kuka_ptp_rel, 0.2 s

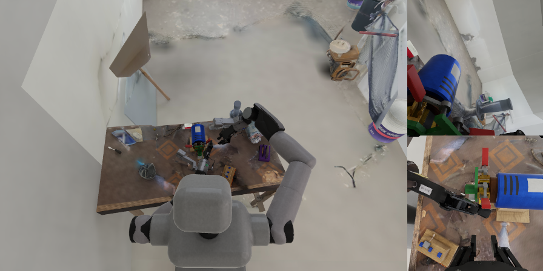R joints 85 32 -97 -62 42 13 69, 506 -62 208, -9 57 -82, 99 12 -3, 23. L joints -6 12 45 -104 -78 -25 30, 501 -10 199, 95 -24 -19, 9 -35 93, 0. Camera -120 -3 1292, 52 3 -85, 1 -100 -3

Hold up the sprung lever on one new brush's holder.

R: PTP_REL {A1 0.15, A2 0.11, A3 -0.28, A4 0.01, A5 0.25, A6 -0.20, A7 -0.01}
R: GRIP(21.9)
L: PTP_REL {A1 0.33, A2 -0.11, A3 0.06, A4 1.35, A5 -0.36, A6 -0.36, A7 -1.59}
